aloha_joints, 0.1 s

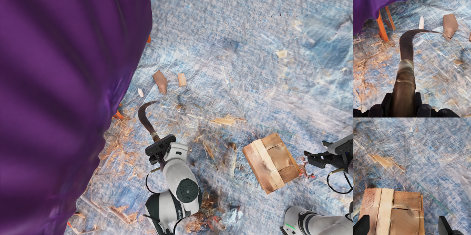R joints -2 -65 -9 -162 -7 127 -6, 351 -323 401, 50 -2 -86, 0 -100 2, 89. L joints 3 -5 -4 -132 11 161 -16, 639 245 336, 57 5 -82, 8 -100 0, 35. Camera 495 240 1258, 24 -12 -96, -43 -90 0
[0.046, -0.089, -0.077, -2.298, 0.184, 2.804, -0.276, 0.40, -0.035, -1.134, -0.160, -2.829, -0.120, 2.220, -0.113, 1.00]

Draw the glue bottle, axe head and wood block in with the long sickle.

[0.056, -0.058, -0.098, -2.234, 0.254, 2.791, -0.381, 0.00, -0.035, -1.134, -0.160, -2.829, -0.120, 2.220, -0.113, 1.00]
